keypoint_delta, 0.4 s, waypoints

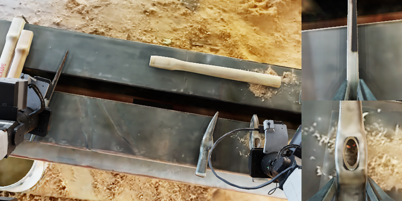R 351 840 203, 0 92 40, 100 0 -1, 32. L -210 845 309, 13 85 50, 97 0 -24, 12. Camera 862, 8 92 38, 100 -9 0

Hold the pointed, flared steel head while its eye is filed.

R500500500481500501520500501 L500500500517498498484498506
